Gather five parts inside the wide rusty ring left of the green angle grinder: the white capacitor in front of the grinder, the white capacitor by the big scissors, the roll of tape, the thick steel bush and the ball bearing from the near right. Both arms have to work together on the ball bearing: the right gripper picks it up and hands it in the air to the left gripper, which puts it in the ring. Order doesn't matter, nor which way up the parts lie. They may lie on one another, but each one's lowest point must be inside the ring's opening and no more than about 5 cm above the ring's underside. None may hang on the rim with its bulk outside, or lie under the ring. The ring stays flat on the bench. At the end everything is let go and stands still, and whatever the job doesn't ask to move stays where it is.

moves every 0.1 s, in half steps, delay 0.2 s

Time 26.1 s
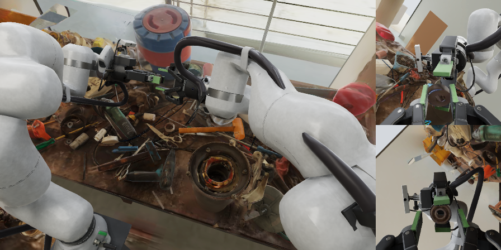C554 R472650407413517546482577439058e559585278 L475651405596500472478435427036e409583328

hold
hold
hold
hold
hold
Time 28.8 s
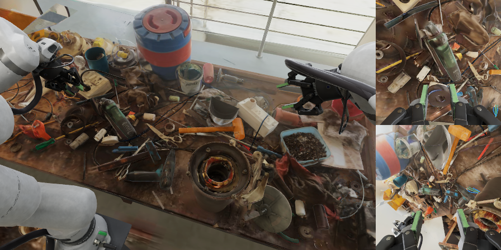C554 R568637374445574539527560425058e583580231 L385683420529595515592468524036e399578303

R496496499 L413638513473470538490
R496494499 L418656516482484522490
R496494499 L431666513488494511490
R496494499 L442668507491498506490
R496494499 L467640507493502504490
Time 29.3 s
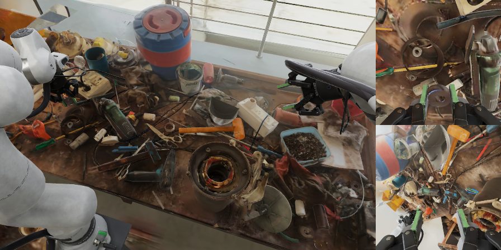C554 R568638374446574539528560425058e583580231 L370704421502600504588497548036e400581319

R498494498 L480612504494504501490
R498496500 L491568504496506499490
L495536505496506499490
L495514505498508498490
R501502504 L495506505498506498490
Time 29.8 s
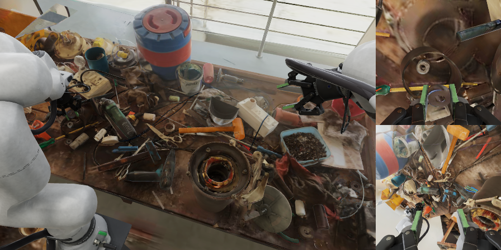C554 R568637373445575538528559425058e583580231 L365726421499600501586500550036e400587335

R501502504 L495506505498506498490
R501500504 L496508503498506498490
L496510501498506498490
L496510501496506499490
L496510499496506499490
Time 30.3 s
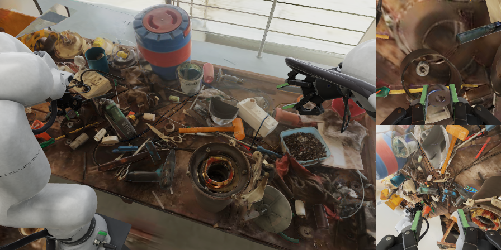C554 R568637373445575537529559424058e583580231 L365726421499600501587500550036e400587336

L498510498496506499490
L498510498496506499490
L496510499496506499490
L498510498496506499490
L494524501496506499490
L493540504496506499490
L493556504496506499490
L493568504496506499490
L493570504496506499490
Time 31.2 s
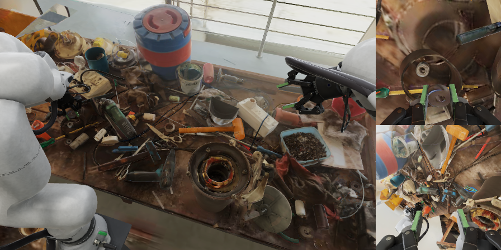C554 R568637374445575537529558424058e582580232 L365727422499600502587500550036e400588337

L493570504496506499490
L493560505496506499490
L493554505498506498490
L493538505498508498514
L493528504498508498509
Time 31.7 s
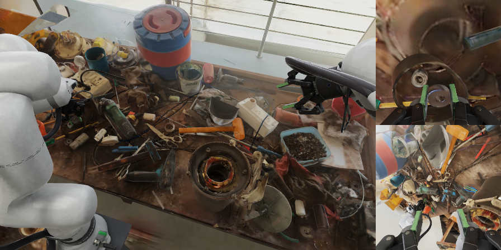C554 R568637374445575537529558424058e582580232 L365737421499600501586500550036e400591343

L493518504498506498509
L494514503498506498500
L496514503498506498500
L496514501496506499500
L496516501496506499500
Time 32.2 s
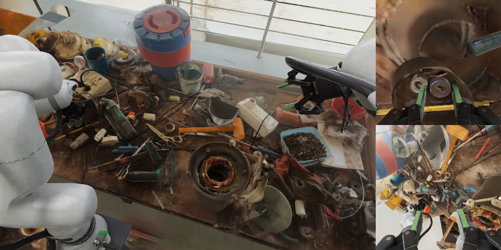C554 R568637374445575537529558424058e582580232 L364739422499600502587500550044e400592345

L496516501495506497500
L496516501495506497500
L496516501496506499500
L498516500496506499500
L498490500496506499500
L498464500496506499500
L518422499496510499526
L539386492493514497526
L591386484493518497523
L634402478494518499513
L667440467492516500500
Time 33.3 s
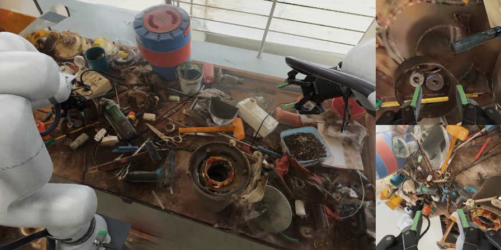C554 R568637374445575537529558424058e582580232 L367729425499600503588499547062e401589340

L682474460490514500500
L683496458490514500500
L678506461490514502500
L674508464491514504500
L671508469493514504500
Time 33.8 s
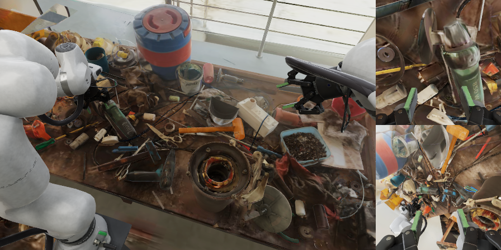C554 R568637374445575537529559424058e582580232 L400718425501600504592497540070e407583328

L670506473493514504500
L668506475493514504500
L665506480493514505500
L667506488493514505500
L666518492493512507500
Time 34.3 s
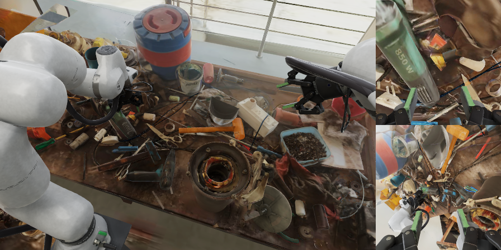C554 R568637374445575537529559424058e582580232 L436718421503600503594497533070e414583326

L666530496493512507500
L648560497491512508500e565544571
L631586501492512510500e569556582
L581598507492510510500
L540600515493506507500
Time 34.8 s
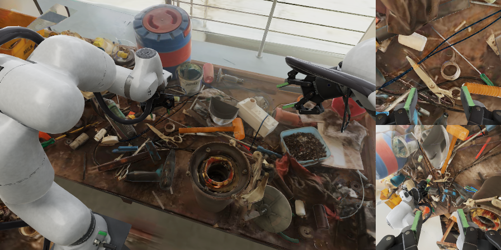C554 R568637374445575537529559424058e582580232 L469719418504600503596496526070e423586330

L508576519495504507500
L493550518497504507500
L492528514499504506500
L492514512499504504500
L494512509499504504500
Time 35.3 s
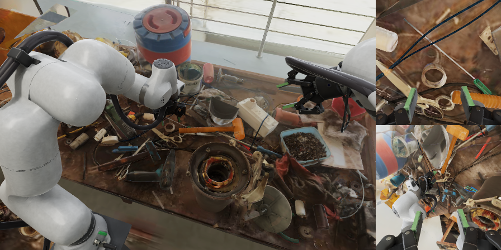C554 R568637374445575537529559424058e582580232 L478731418502600500597498525070e429592338

L491514508499504504500
L493514504497504505500
L493516504497504505500
L493516504497504505500
L493516504497504505500
L493516504497504505500
L493516504497504505500
L493514504497504505500
L494512503497504505500
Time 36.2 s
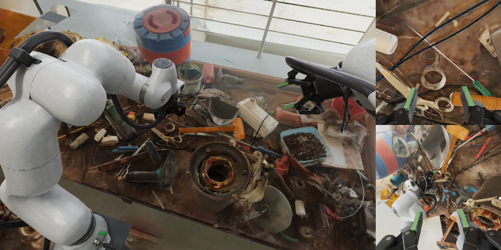C554 R568637374445575537529559424058e582580232 L478731418502600501597498525070e430592339

L494506501
L496502499
L496500499
L495500497
L495500497
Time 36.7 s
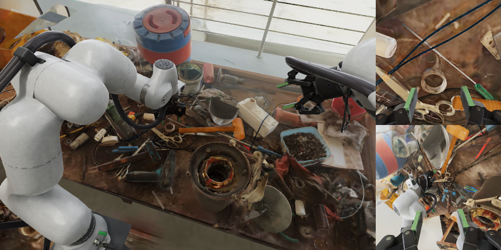C554 R568637374445575537529559424058e582580232 L478733419501600501597499524070e430593340

L495500497
L495500497
L495500497
L495500497
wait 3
L495514497
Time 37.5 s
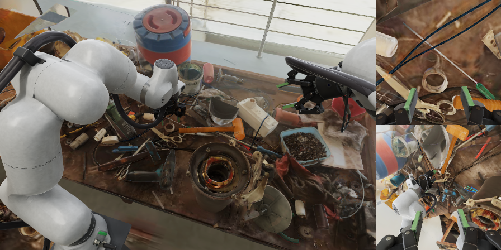C554 R568637374445575537529559424058e582580232 L477733419500600500597500523070e430593340

L495530495
L495540495
L497546496
L500544502
L501542506
L504528507506500497500
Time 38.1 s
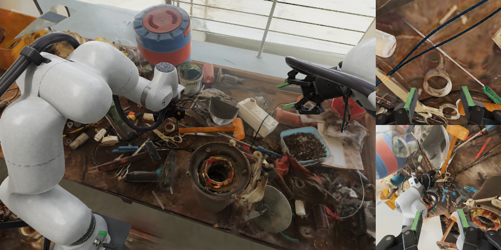C554 R568637374445575537529559424058e582580232 L476738417499600497597502523070e431595342

L504516509506500497500
L504506509506500497500
L504500509506500497500
L504500509506500497500
L502500508
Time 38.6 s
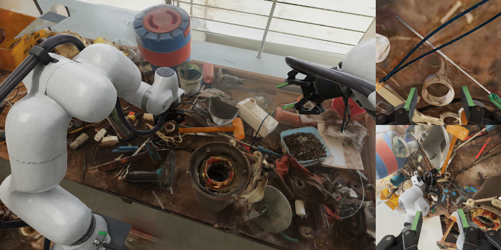C554 R568637374445575537529558424058e582580232 L476742417499600497597502523070e433597345

L502500508
L502500508
L502500508
L502500508
L501500506
L501502504
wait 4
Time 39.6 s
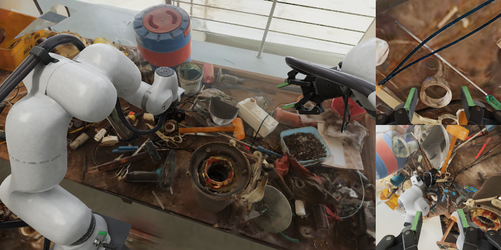C554 R568637374445575537529558424058e582580232 L477742418500600499597500523070e433597345

L497502496
L497502496
L497500494
L499500496
L499498496
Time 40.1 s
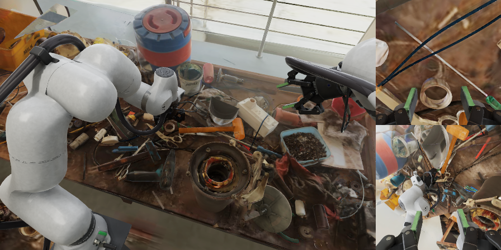C554 R568637374445575537529558424058e582580232 L477742418500600500597500523070e433597345

L499498496500500500460
L499498496500500500460
L499498496500500500460
L499498496500500500460
L499498496500500500460
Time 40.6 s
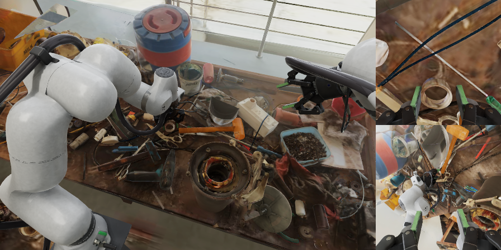C554 R568637374445575537529558424058e582580232 L477742418500600500597500523052e433597345

L499498496500500500460
L499498496500500500460
L499498496
L499498496
L499498496
L499498496
L499476496
L499452496
L487410498504496501490
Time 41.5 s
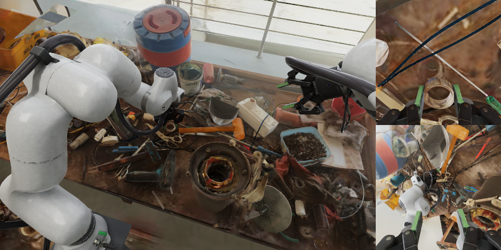C554 R568637374445575537529559424058e582580232 L477742418500600500597500523048e432597344

L475376497507494505490
L430368495509490506490
L388374491512486508490
L349410489512484508490
L326440487510484508490
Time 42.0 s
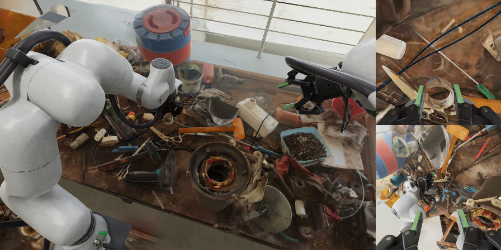C554 R568637374445575537529559424058e582580232 L473728420500600505597499525048e428590337

L318468487510486508490
L321484492511488506490
L324490496513490506490
L329492499513492504490
L329490501513492504490
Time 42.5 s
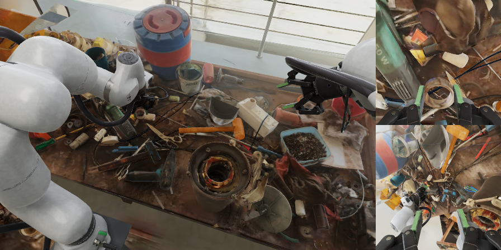C554 R568637374445575537529559424058e582580232 L441719420494599512594501533048e416583325

L329490503513492506490
L330490505513492506490
L330490507513492506490
L330490507513492506490
L328490507513492506490
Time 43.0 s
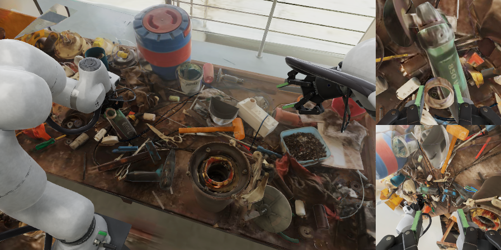C554 R568637374445575537529559424058e582580232 L408719420491598519592501540048e407581321

L329496509513492506490
L329504509511494506490
L343526512511492506490
L356548514511492506490
L403564515507494505490
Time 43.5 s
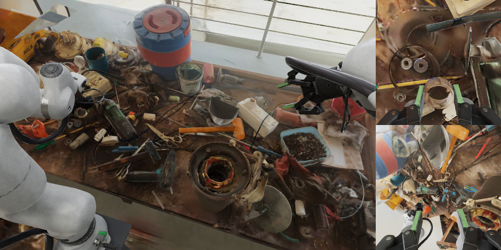C554 R568637374445575537529559424058e582580232 L375718420487595527590500545048e402581321

L444574515
L480556520
L493534526
L495514527
L493504526
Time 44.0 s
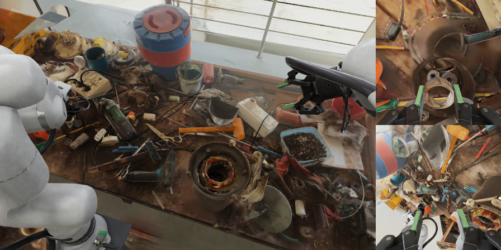C554 R568637374445575537529559424058e582580232 L361727419484594530588500547048e399585331

L490502522
L490502520
L492502520
L492502520
L494504520
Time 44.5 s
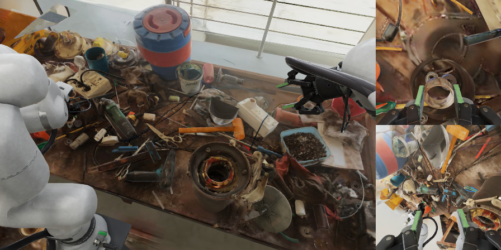C554 R568637374445575537529559424058e582580232 L361728420484594530588501547048e399585333

L494504520
L494504520
L494504520
L494504520
L493504516
L494504511
L495504505
hold
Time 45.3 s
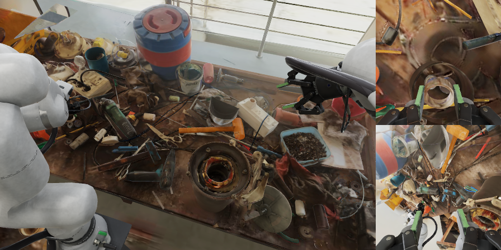C554 R568637374445575537529559424058e582580232 L360728422484594530588500547048e399586334

hold
hold
hold
L497512507
L494524511
L494534511
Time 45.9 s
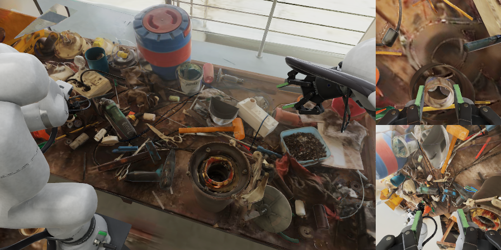C554 R568637374445575537529559424058e582580232 L360728422484594530588500547048e398587335

L494542509
L495542507
L497538505
L497524505502500502514
L497512505502500502509
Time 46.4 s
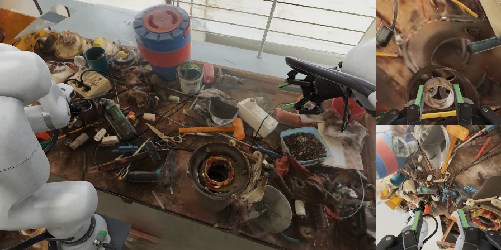C554 R568637374445575537529559424058e582580232 L359734423484594529588500547048e397589339

L497504505502500500509
L499498504
L499498504
hold
hold
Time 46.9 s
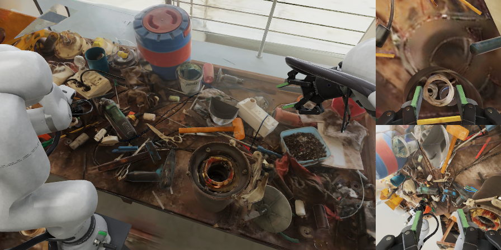C554 R568637374445575537529559424058e582580232 L359737423484594530588500548056e396591342

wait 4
L500480500500504500500
L500460500498506500500
L507438496491524494494
L515422491484542489494
L529416480477558484500
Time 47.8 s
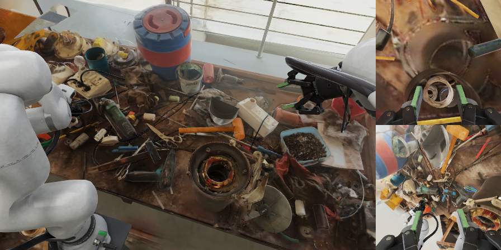C554 R568637374445575537529559424058e582580232 L359735425485594530589500545056e395590340

L535412473474568483500
L560428464474572483500
L584444461472574483500
L610466456472576481500
L623482451472574481500
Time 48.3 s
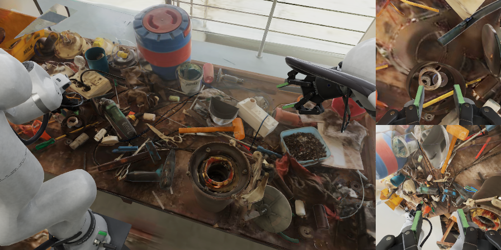C554 R568637374445575537529559424058e582580232 L365723423503598520599495510050e393585329

L621498450472574481500
L612508449472574481500
L595524455474562483500
L580538462477552486500
L553552471482532491500
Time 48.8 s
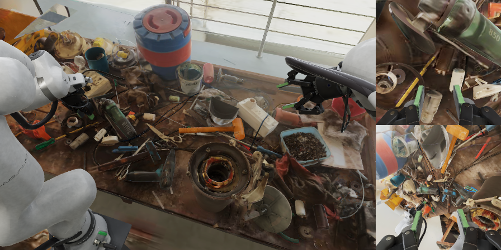C554 R568637374445575537529559424058e582580232 L385721417518598501594483469050e396583327

L534558475487520496500
L513544481490510500500
L500526488494506501500
L493512493496504503500
L491504494497504505500
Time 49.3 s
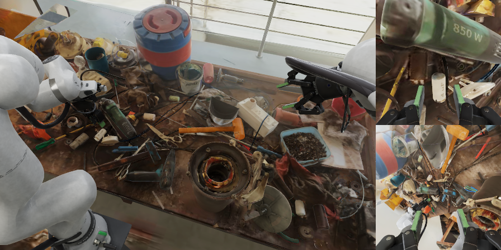C554 R568637374445575537529559424058e582580232 L397729412524596489584473452050e395586333

L491502494497502505500
L490502492497502505500
L490502492497502505500
L490502492497502505500
L490502492497502505500
L490502492497502505500
L490502492497502505500
L493502493
L496502493
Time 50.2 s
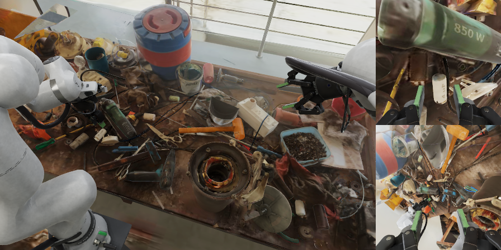C554 R568637374445575537529559424058e582580232 L397730412524596488583474451050e394586333

L499500494
L501500494
L501500494
L501500494
L499500494
L499500494
L499500494
L501500494
L501500496
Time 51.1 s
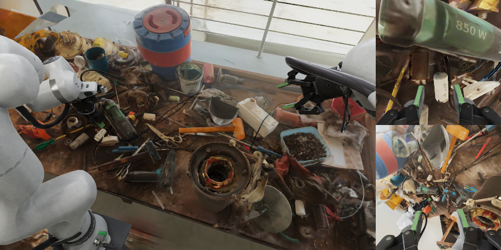C554 R568637374445575537529559424058e582580232 L396730412523597488583474450050e394586333

L501500496
L501500496
L501500496
L499500496
L504516489496500499500
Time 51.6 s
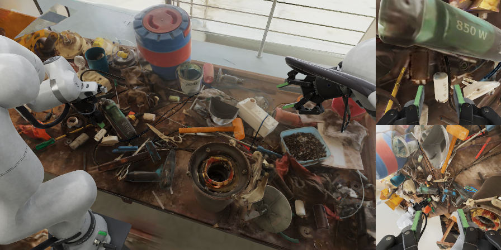C554 R568637374445575537529559424058e582580232 L396730412522597488583475450050e394587334

L509532484495500495500
L513544483495500495500
L513550483
L512550489
L513548493
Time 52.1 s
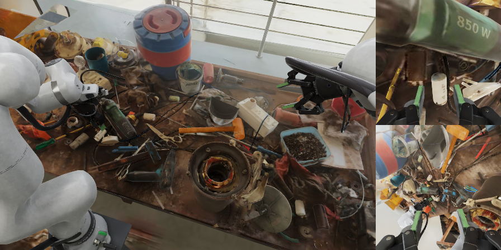C554 R568637374445575537529559424058e582580232 L397733410524596485583472451050e394588336

L507534496
L504522499
L500510500
L498504502
hold
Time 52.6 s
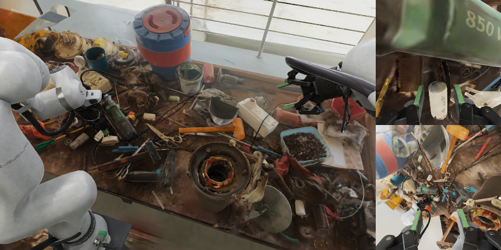C554 R568637374445575537529559424058e582580232 L399740408525596484582471452050e392590340

hold
L498502502502500502460
L500502502502500502460
L500502500502500500460
L500502500502500500464
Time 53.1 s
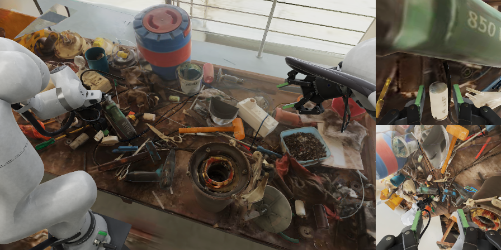C554 R568637374445575537529559424058e582580232 L399740409525596484583471452042e392590340

L500502500502500500472
L500502500502500500473
L500502500502500500473
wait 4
L494480503
L489458506
L476420511499490506490
L465384517498482513490
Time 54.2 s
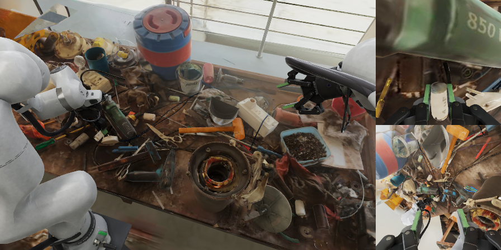C554 R568637374445575537529559424058e582580232 L399740409524596485583471451028e392590339

L443358523492464522490
L426346529488452533490
L399376536485444538490
L382414541483440540490
L386478541484448534490
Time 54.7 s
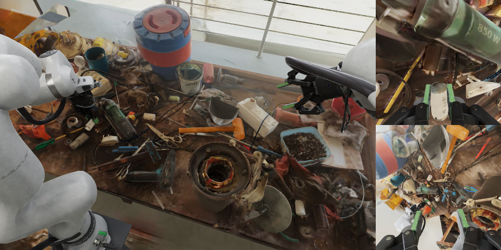C554 R568637374445575537529559424058e582580232 L389723415515598489592482467028e396585332

L395528537483454528490
L434558527485470517490
L463568519487482509490
L485548517491492504490
L493522516494496503490
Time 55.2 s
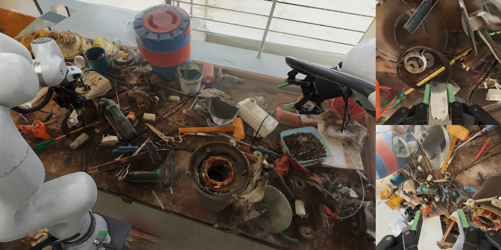C554 R568637374445575537529559424058e582580232 L371720420501599485600498494028e394587334

L493500516497496505490
L492490514
L492488512
L491490508
L491490506
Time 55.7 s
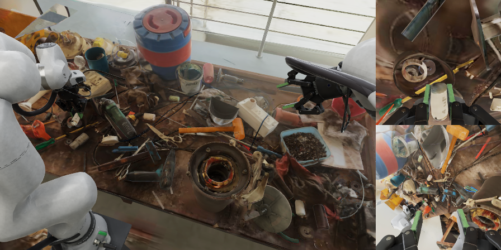C554 R568637374445575537529559424058e582580232 L371726421501599483600498496028e392590339

L491490506
L491490506
L491490508
L491490508
L495492505
L496494503
L496494501
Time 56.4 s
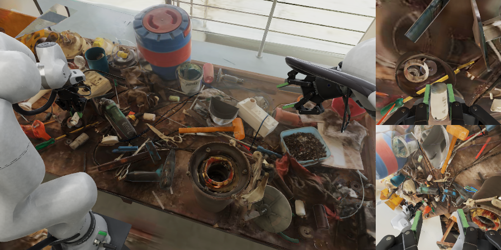C554 R568637374445575537529559424058e582580232 L370725422500599484600499497028e392590339

L496494501
L494494501
L496494501
L496494501
L496494501
L496494501
L496494501
L496494501
L498496500
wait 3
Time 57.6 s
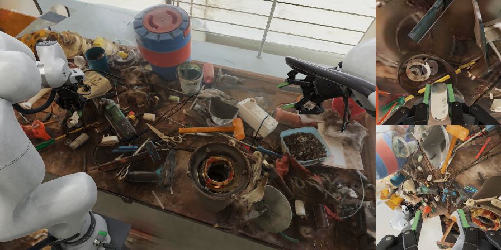C554 R568637374445575537529559424058e582580232 L369725422499599483600500497028e392590339

hold
hold
hold
hold
hold
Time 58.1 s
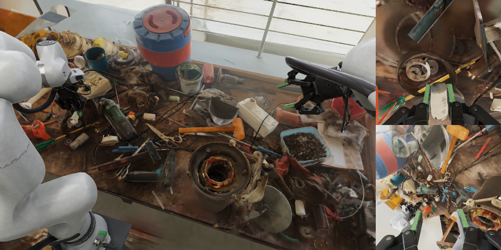C554 R568637374445575537529559424058e582580232 L369725422499598482600500498028e392590339

hold
L500500498504510497490
L502500498509520494490
L501502496517540491490
L501504494524554487490
L503504485529564482490
L506500480533570479490
L508496478535574479490
